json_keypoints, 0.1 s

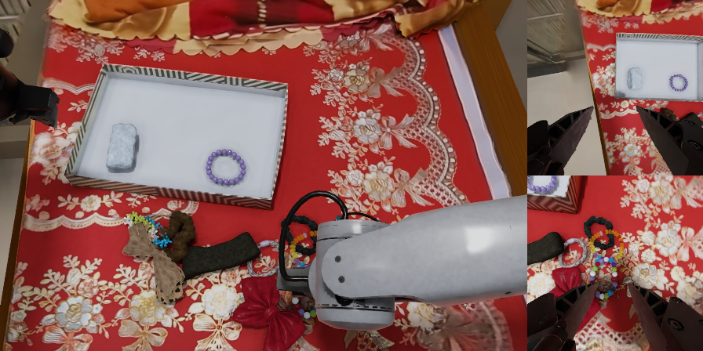R 330 -59 47, 25 -3 -97, -14 -99 -1, 45. L 544 332 185, 23 -4 -97, -18 -98 0, 69. Camera 104 47 786, 49 -4 -87, -8 -100 0
{"right": {"points": [300.2, -55.8, 163.7, 334.0, -26.9, 47.7, 325.1, -91.4, 47.2]}, "left": {"points": [515.5, 337.1, 301.1, 535.6, 288.6, 184.4, 551.6, 376.1, 184.6]}}

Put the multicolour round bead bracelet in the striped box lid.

{"right": {"points": [298.1, -55.7, 149.6, 330.9, -36.6, 33.3, 324.0, -83.9, 33.4]}, "left": {"points": [515.4, 337.1, 301.1, 535.4, 288.0, 184.3, 551.5, 376.7, 184.6]}}
